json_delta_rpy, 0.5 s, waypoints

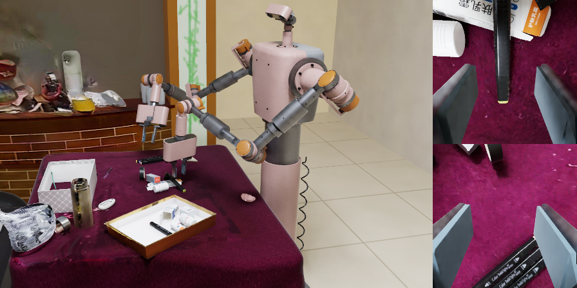R 544 -271 137, 29 39 -88, 82 -58 1, 40. L 477 -1 76, 4 -13 -99, -96 -29 0, 38. Camera 945 1739 857, -32 -88 -34, -94 34 0

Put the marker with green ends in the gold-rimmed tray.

{"right": {"position": {"x": 0.1, "y": 0.1, "z": 0.1}}, "left": {"position": {"x": 3.6, "y": -3.2, "z": -54.5}, "rotation": {"roll": 0.1, "pitch": 0.0, "yaw": 0.1}, "grip": 0.50}}
